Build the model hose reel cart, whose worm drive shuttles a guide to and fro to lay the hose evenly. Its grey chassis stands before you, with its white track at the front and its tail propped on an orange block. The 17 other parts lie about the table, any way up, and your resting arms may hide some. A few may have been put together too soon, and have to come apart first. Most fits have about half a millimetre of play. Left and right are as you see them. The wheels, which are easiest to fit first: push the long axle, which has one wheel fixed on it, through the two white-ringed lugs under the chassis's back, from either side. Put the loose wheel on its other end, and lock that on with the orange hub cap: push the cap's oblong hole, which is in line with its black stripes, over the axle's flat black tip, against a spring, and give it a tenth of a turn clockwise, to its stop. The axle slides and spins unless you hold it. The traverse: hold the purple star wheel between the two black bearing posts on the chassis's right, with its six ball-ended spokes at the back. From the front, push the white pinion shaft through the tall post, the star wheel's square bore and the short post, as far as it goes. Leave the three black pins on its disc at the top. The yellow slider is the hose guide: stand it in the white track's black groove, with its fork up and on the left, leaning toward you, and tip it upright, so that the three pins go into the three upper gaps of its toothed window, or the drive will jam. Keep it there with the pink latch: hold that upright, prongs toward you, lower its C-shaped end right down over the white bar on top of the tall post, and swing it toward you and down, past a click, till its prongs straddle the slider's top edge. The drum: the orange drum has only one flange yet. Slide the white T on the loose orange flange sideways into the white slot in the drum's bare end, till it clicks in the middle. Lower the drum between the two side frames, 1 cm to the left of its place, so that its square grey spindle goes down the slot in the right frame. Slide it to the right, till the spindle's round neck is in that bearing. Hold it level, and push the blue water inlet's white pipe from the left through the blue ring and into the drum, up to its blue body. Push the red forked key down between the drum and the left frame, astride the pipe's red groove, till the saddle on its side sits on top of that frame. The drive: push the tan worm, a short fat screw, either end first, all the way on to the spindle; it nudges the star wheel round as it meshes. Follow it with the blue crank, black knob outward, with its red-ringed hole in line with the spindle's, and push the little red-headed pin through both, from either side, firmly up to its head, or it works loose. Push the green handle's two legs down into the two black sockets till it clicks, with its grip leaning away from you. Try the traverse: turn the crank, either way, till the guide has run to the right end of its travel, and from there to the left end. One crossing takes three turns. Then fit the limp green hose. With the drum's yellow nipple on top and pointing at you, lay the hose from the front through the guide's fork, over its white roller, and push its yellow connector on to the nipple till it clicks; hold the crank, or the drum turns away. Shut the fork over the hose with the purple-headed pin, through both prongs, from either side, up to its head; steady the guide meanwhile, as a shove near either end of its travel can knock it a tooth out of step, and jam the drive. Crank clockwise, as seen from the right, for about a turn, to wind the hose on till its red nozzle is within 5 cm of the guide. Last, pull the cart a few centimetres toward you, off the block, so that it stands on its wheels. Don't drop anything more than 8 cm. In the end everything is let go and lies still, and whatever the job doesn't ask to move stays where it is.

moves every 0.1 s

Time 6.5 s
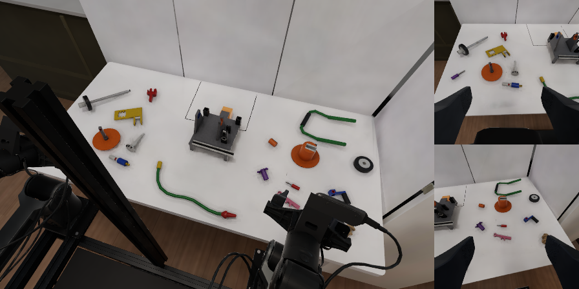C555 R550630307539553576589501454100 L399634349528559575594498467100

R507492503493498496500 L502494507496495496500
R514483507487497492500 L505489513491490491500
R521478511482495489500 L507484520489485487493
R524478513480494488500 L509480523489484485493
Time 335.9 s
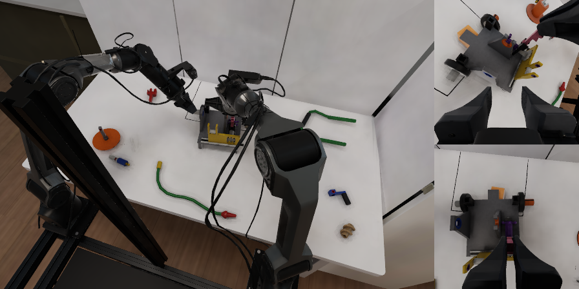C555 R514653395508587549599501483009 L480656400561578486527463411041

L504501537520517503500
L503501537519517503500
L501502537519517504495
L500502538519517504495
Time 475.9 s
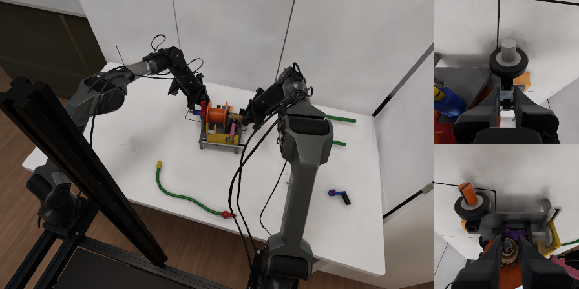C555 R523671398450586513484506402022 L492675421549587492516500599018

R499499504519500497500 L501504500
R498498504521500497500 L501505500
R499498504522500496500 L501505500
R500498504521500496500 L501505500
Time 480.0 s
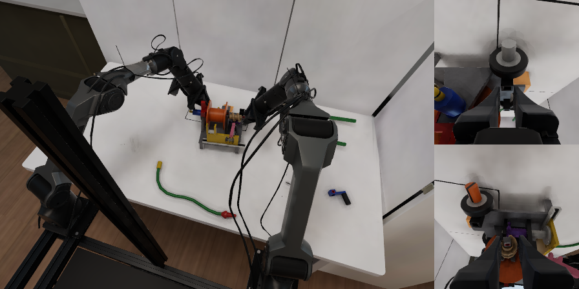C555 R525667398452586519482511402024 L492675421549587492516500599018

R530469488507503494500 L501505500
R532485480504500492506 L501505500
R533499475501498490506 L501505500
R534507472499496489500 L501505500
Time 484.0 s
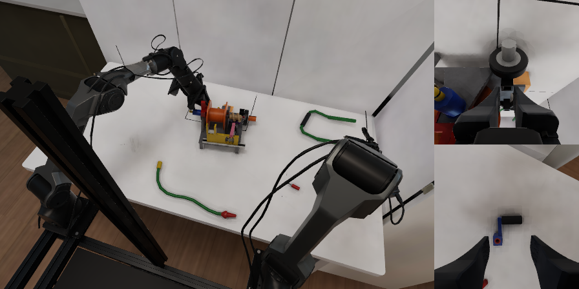C555 R598682335520598503513501401057 L492675421549587492516500599018

R504499498 L501505500
R503499499 L501505500
R502499500 L501505500
R502499501 L501504500
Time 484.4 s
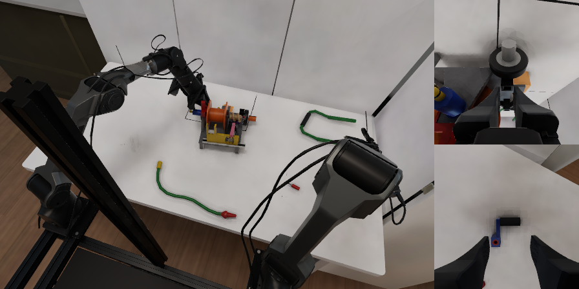C555 R598682334521598503515499401057 L492675421549587492516500599018

R502499501 L501504500
L501505500
L501505500
L501504500
R502507501 L501504500
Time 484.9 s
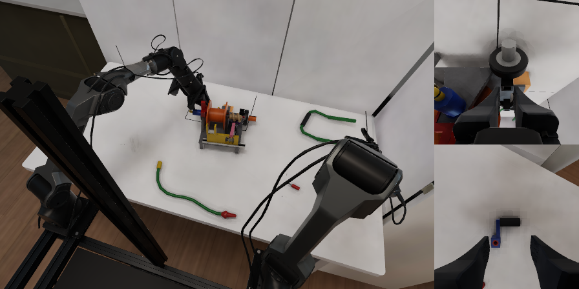C555 R599682334522598503515499401057 L492675421549587492516500599018

R504514501 L501505500
R505520501 L501505500
R505524500 L501504500
R504525499 L501504500
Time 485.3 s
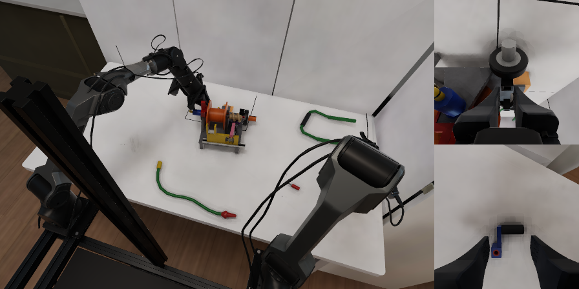C555 R601687335522597504515500401057 L492675421549587492516500599018

R504525499 L501505500
R502517499 L501505500
R500510498 L501505500
R499505498 L501504500
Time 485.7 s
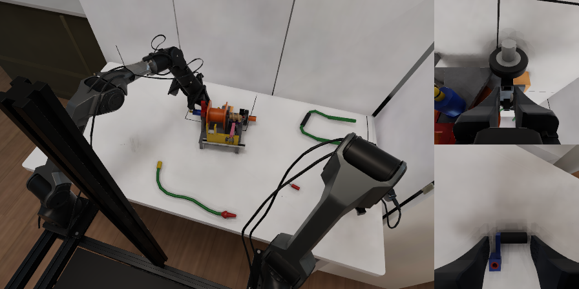C555 R602692336523597504515500401057 L492675421549587492516500599018

R498503498 L501504500
R498504497500500501460 L501505500
R498504497500500501460 L501505500
R498503498500500501460 L501504500
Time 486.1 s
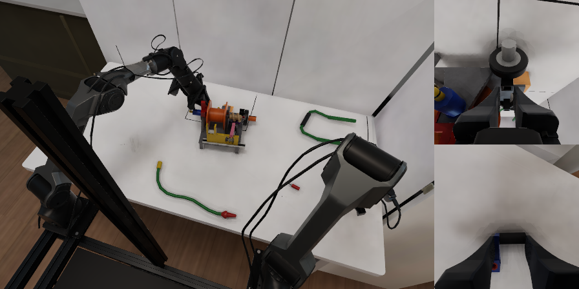C555 R602692335523597504515501401042 L492675421549587492516500599018

R498503498499500501460 L501504500
R498503498499500501460 L501505500
R498502498500500501460 L501505500
R498487499 L501505500
R499471499 L501504500
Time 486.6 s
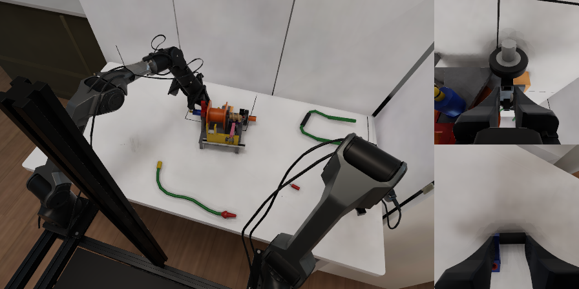C555 R602691335522597504516501401042 L492675421549587492516500599018

R499473499 L501504500
R500480500 L501504500
R501489502 L501505500
R502492503 L501505500
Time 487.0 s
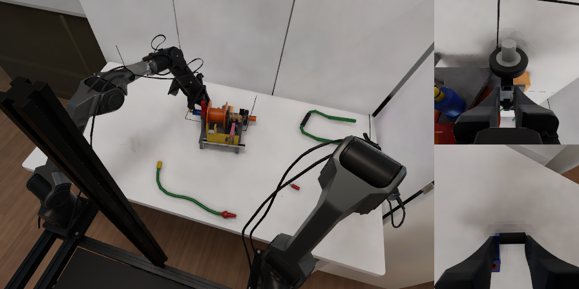C555 R601687334521598503515500401042 L492675421549587492516500599018

R502492503 L501504500
R502492503 L501505500
R502493503 L501504500
R501496502 L501505500
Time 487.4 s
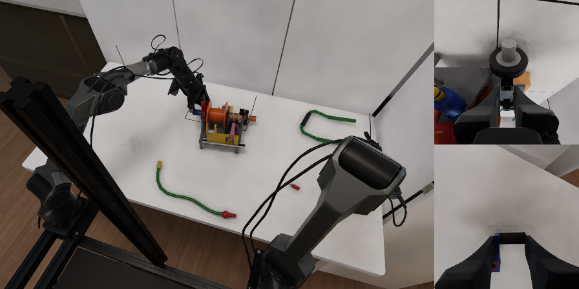C555 R601685335522598504515501401042 L492675421549587492516500599018

R501498502 L501505500
L501504500
L501504500
L501504500
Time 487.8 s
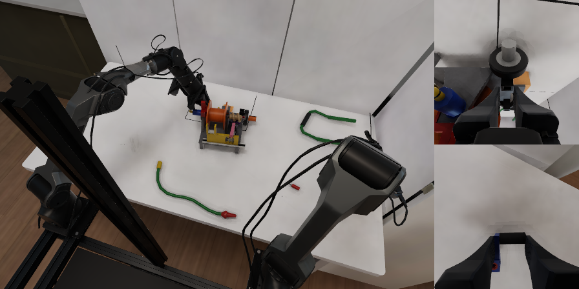C555 R602685335522597504515501401042 L492675421549587492516500599018

L501505500
R495487500 L501505499
R492473500 L501504500
R487466504500498500490 L501505500
R483466509500495500490 L501505500
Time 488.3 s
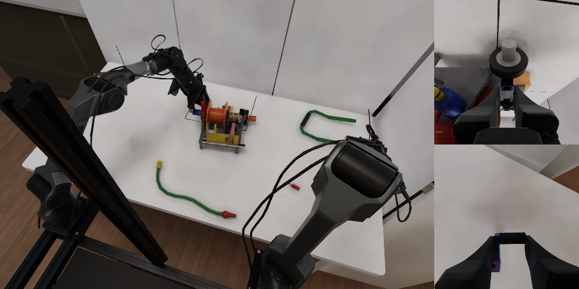C555 R599677336522597504516501401042 L492675421549587492516500599018

R477477518501490499490 L500505500
R473487526501486499490 L501505500
R474495528501486498490 L501505500
R474498529501485498490 L501504500
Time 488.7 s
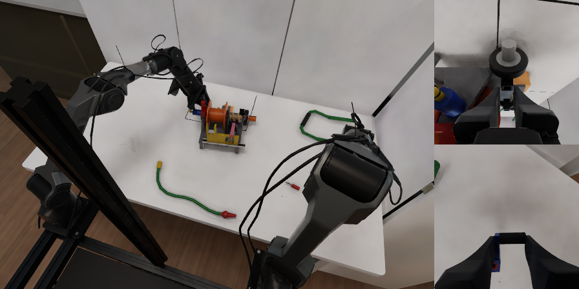C555 R591672344522597508530501405042 L492675421549587492516500599018

R473498531502484498490 L501505500
R476497530502485498490 L501505500
R476497532503484497490 L501505500
R475497534503483497490 L501504500
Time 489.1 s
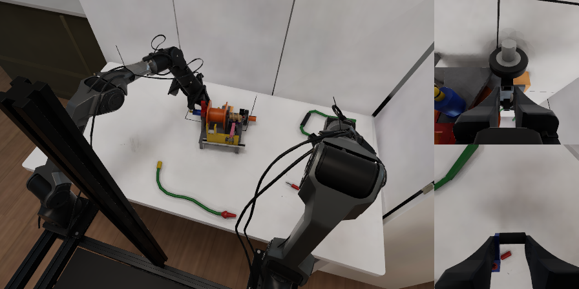C555 R583671352521597513543503410042 L492675421549587492516500599018

R476499532502484497490 L501504500
R476499533502483497490 L501505499
R475499534502483497490 L501505500
R476500532502483497490 L500505500
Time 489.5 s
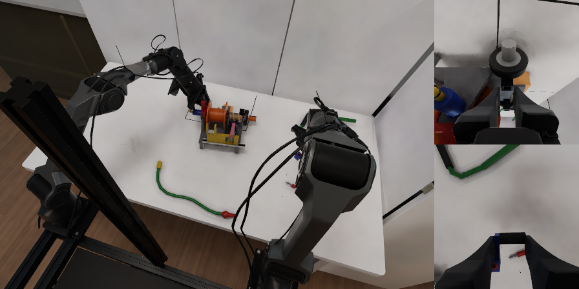C555 R573670363520596520560504420042 L492675421549587492516500599018

R475500533502483498490 L501505500
R474500534502483498490 L501504500
R475499532502484498490 L501504499
R473499532502484498490 L501505500
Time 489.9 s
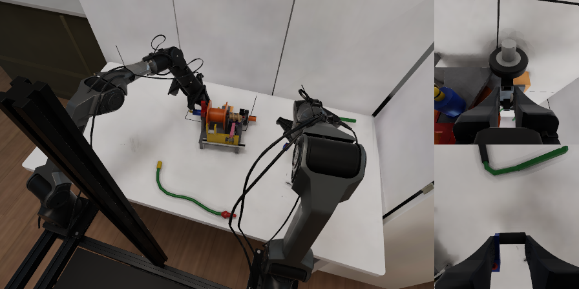C555 R565669374518595525574504433042 L492675421549587492516500599018

R472500533502483498490 L500505500
R473500531502484498490 L501505500
R472500531502484498490 L501505500
R471500532502484498490 L501505500
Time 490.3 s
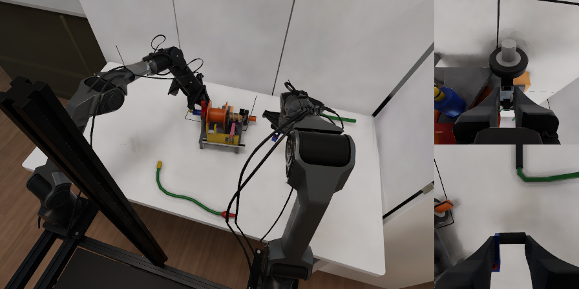C555 R556668384515594531585503448042 L492675421549587492516500599018

R473500530501484498490 L500505500
R472500530501484498490 L501504500
R473501529501484498490 L501505500
R474501528501485499490 L501505500
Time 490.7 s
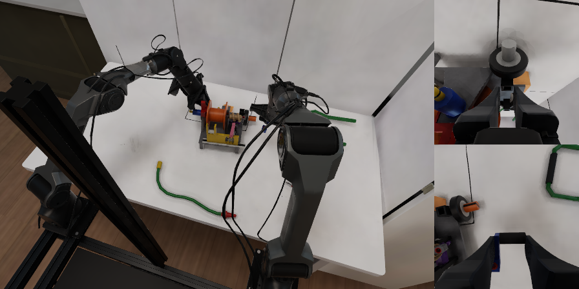C555 R547667395511593535593503464042 L492675421549587492516500599018

R481502519500490499490 L501504500
R485502515500491499490 L501504500
R487502514500492499490 L501505499
R487502514500492499490 L501505500
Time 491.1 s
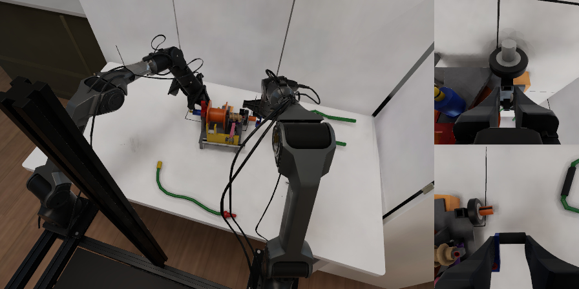C555 R542667401508593537596502474042 L492675421549587492516500599018

R488501512500494499490 L501505500
R489502510500495500490 L501504500
R491502508500496500490 L501504500
R492503508500496500490 L500505500
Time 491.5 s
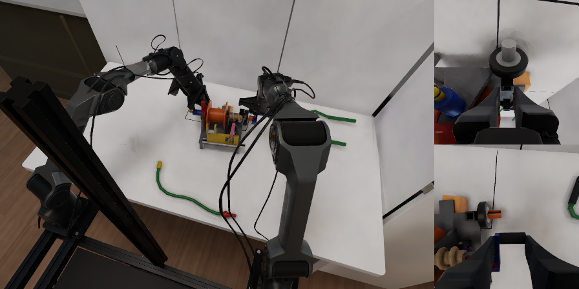C555 R539666404506592538598502479042 L492675421549587492516500599018

R493503507500496499490 L500505500
R492502507500496499490 L501505500
R493502506500497500490 L501505499
R496502504 L501504500
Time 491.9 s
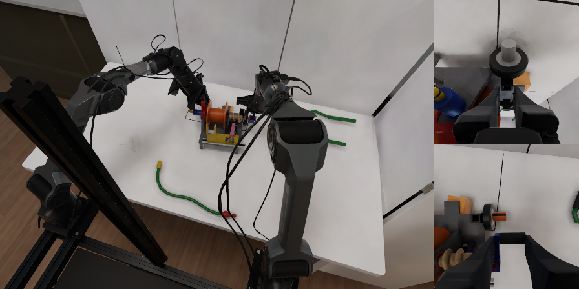C555 R538666406505592538598501483042 L492675421549587492516500599018

R498503502 L501505500
R499504501 L501504500
R499504501 L501504500
R499503501 L501505500
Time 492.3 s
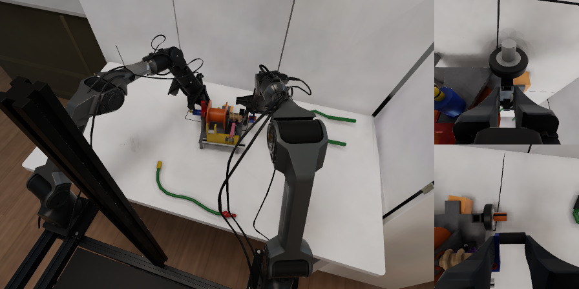C555 R537666406505592538599501483042 L492675421549587492516500599018

R499502501 L501505500
L501504500
L501504500
L501505500
R497501502497499500490 L500505500
R495502503494499501490 L501504500
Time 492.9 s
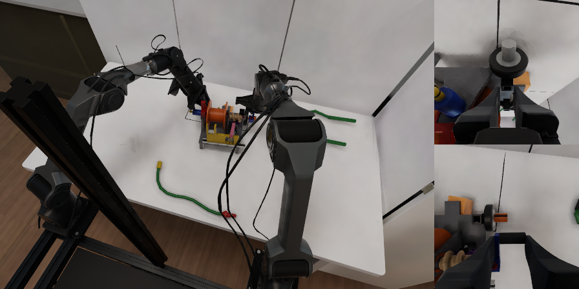C555 R537667406505593537599501483042 L492675421549587492516500599018

R494503502491498501490 L501505500
R493504500489499501490 L501505499
R495503498491499501490 L501505499
R497502497495500501490 L501505500
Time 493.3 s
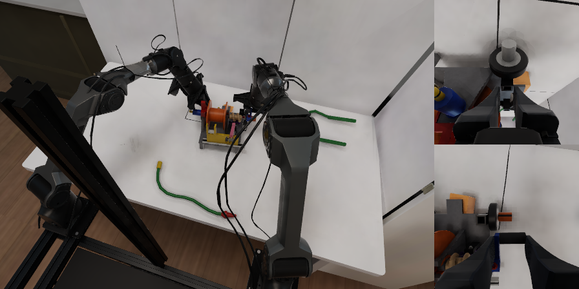C555 R535668408503596528599501485042 L492675421549587492516500599018

R500501497 L501504500
R501500498 L500504500
R499500498 L501505499
R497500499 L501505500
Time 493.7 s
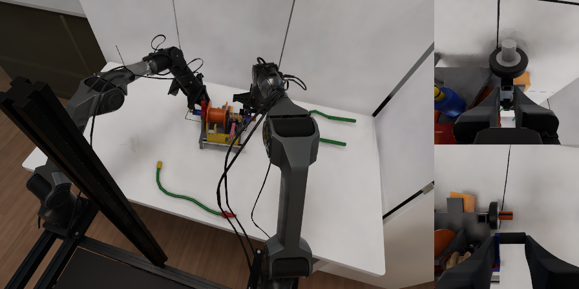C555 R534668408503596528599502485042 L492675421549587492516500599018

R495500499 L500505500
R493500500 L501504499
R493501500 L501504499
R492500501 L501505500
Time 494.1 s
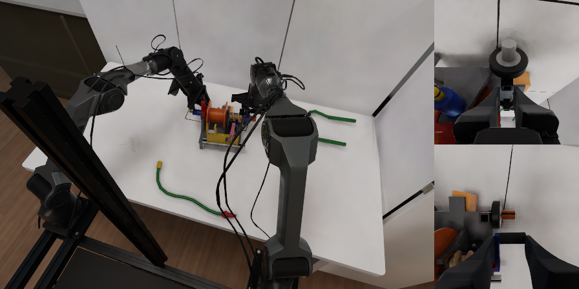C555 R533668408503596527599501485042 L492675421549587492516500599018

R490500501 L501505500
R487500501 L501505499
R485500502 L500505500
R483500502 L501505500
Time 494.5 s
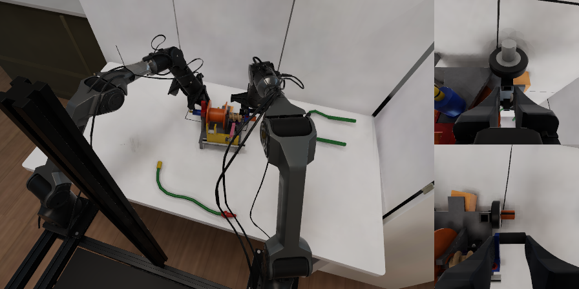C555 R533668408505596526599499485042 L492675421549587492516500599018

R484500502 L501505500
R484500502 L501504500
R500500500500500500490 L501505499
L500505500
L501505500
L501504500
R498500500 L501505500
R498500500 L501504500
R495499501 L501505499
R492499501 L501505500
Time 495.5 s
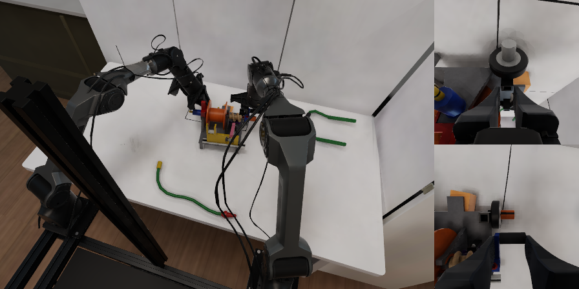C555 R533668408506596526599498485042 L492675421549587492516500599018

R490500502 L500505500
R487499502 L500504500
R484499502 L501505500
R482499503 L501505500
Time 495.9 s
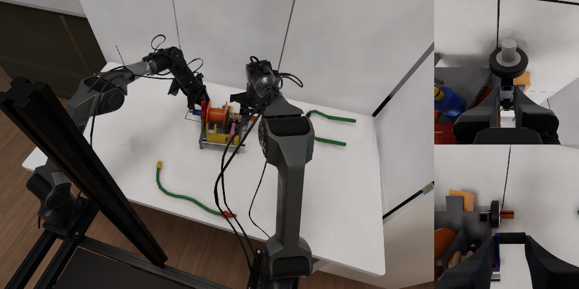C555 R533668408508597525599496485042 L492675421549587492516500599018

R482500503 L501505499
R483499503 L501504499
R488499502 L501504500
R495500502 L501504500
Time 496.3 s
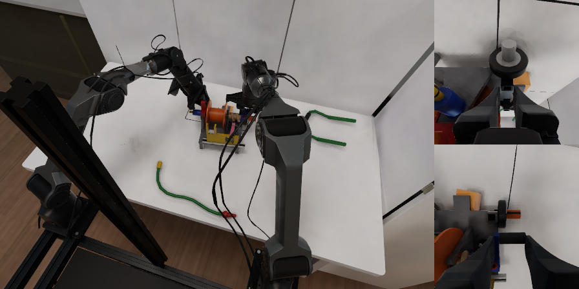C555 R530668408507597525599497486042 L492675421550587492516500599018

R495499502 L501505499
R495499502 L501504499
R495499501 L501505500
R495499501 L501505500
R497500501 L501505499
R499500500500500500490 L501504499
L501505499
L501505499
R499499500500500500520 L501505499
R499499500500500500520 L501505499
R498500500500500500518 L501504500
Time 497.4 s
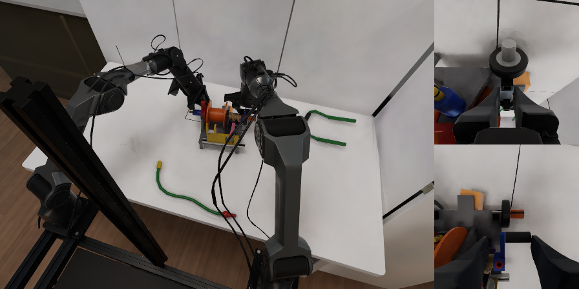C555 R528668408506597526599498486060 L492675421550587492516500599018

R504500500 L501504499
R506501500 L501505499
R505500500 L501505499
R505500500 L501505499
R504500500 L501504499
R503500499 L501505499
R502485497 L501505500
R501469494 L501505499
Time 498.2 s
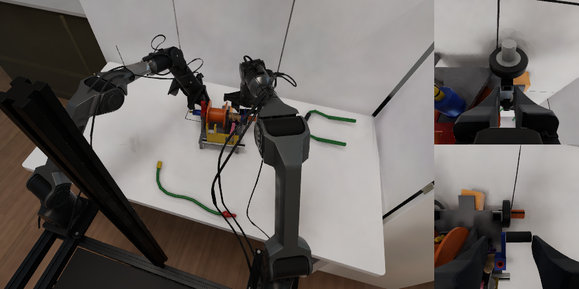C555 R528666408506597525599498486061 L492675421550587492516500599018

R504464490500503501500 L501504499
R506463487500506502500 L501504500
R510480481499513505500 L501505499
R515495477498519506500 L501504499
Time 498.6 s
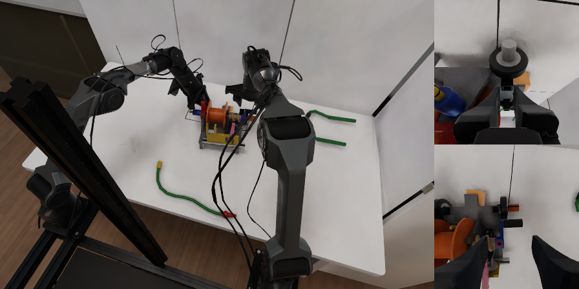C555 R529657404505597524598500478061 L492675421550587492516500599018

R519506473497523507494 L501505499
R520510473498524508494 L501505499
R519510474498525508494 L501505500
R519509475499525508500 L501505499
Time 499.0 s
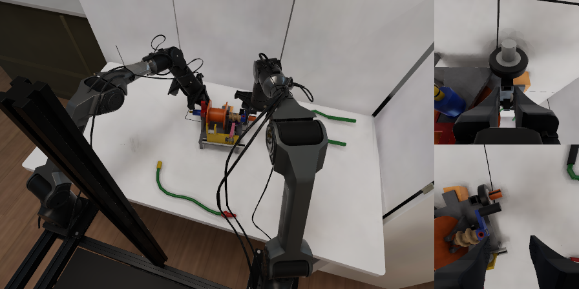C555 R534661395504598519590505457055 L492675421550587492516500599018

R519509475499525508500 L501504499
R519509475499525508500 L501505499
R518509475499525508495 L501505499
R518509475498525507495 L501504499
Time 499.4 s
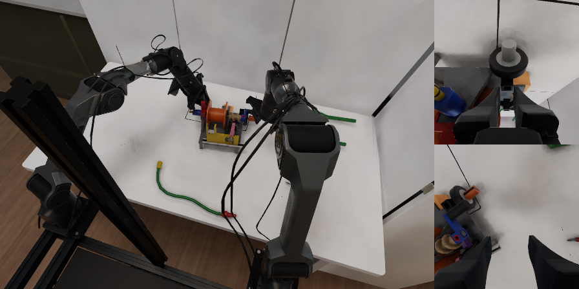C555 R541665385500599515572511431050 L492675421550587492516500599018

R518509475498525507495 L501505500
R518510474498525507500 L501505499
R518510474499525508495 L501504499
R518510474499525508500 L501504500
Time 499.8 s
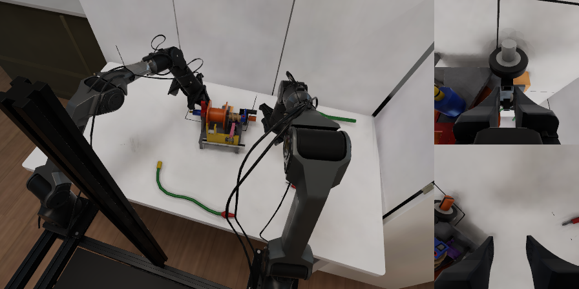C555 R546668377496599513549513414045 L492675421550587492516500599018

R518510474499525508500 L501505500
R518510474498525507500 L501505499
R518510474498525507495 L501504499
R518510474498525507495 L501504500
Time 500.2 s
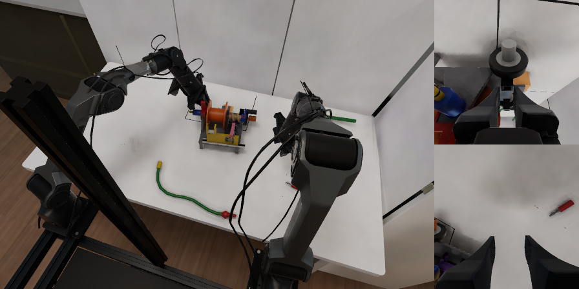C555 R551672369493599511527513404042 L492675421550587492516500599018

R518511474498525508495 L501505499
R517511473498525508500 L501504499
R517511473498524508500 L501504499
R517510473498524507500 L501505500
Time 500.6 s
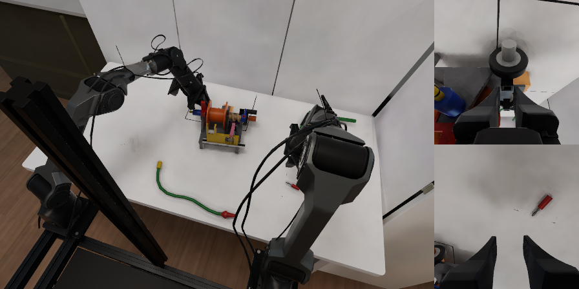C555 R557676359487599511496510401037 L492675421550587492516500599018

R517510473498525507494 L500505500
R517511473498525507494 L501504499
R515510475498524507494 L501504499
R513509478498521506500 L501505499
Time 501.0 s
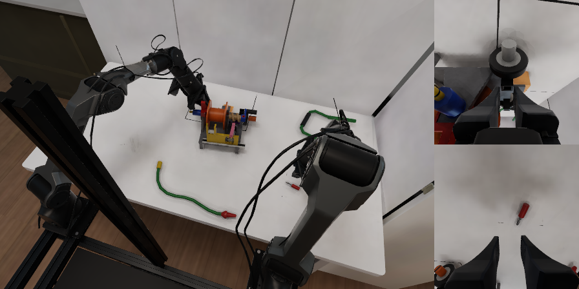C555 R562679351482598512469506405030 L492675421550587492516500599018

R511507481498517505500 L501505499
R507504487499511503500 L501505500
R505504489499509503500 L501505499
R504504490499508502500 L501504499
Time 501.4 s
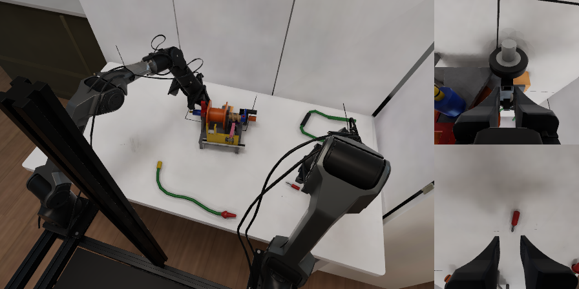C555 R565681347480597513457504410029 L492675421550587492516500599018

R504504489499509502500 L501505500
R504504489499508502500 L501505500
R504504489499508503500 L501505499
R504503490499508503500 L501504499
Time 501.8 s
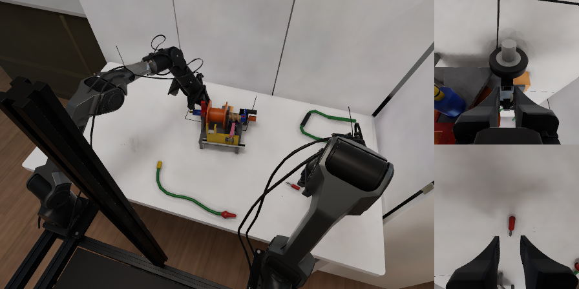C555 R566682345479597514450502413029 L492675421550587492516500599018

R504503491499507502500 L501504499
R502503493499505502500 L500505500
R500502494500503501500 L501505500
R499502495 L501505499
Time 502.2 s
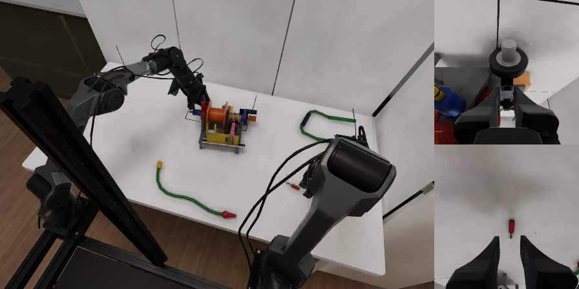C555 R567682344479597515446502416029 L492675421550587492516500599018

R499502496 L501504499
R499501497 L501505499
R499501497 L501505499
R499501497 L501505499
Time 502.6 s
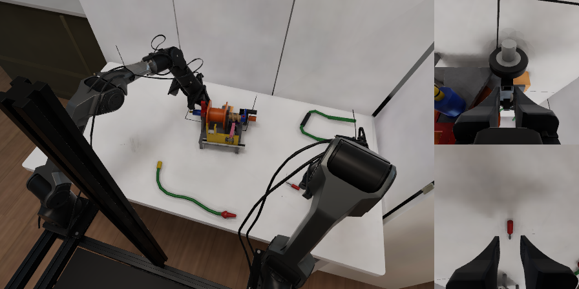C555 R567683343479597515445501416029 L492675421550587492516500599018

L501505500
L501505499
L501504499
L501505499
R498507501 L501505500
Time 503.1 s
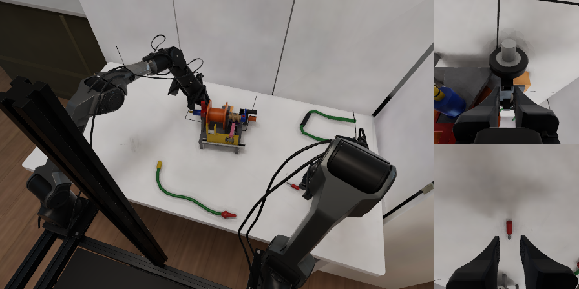C555 R567683343479597515445501416029 L492675421550587492516500599018

R495514503499499501500 L501505499
R494520503 L501505499
R492523504498499501500 L501504499
R492524503 L501505499
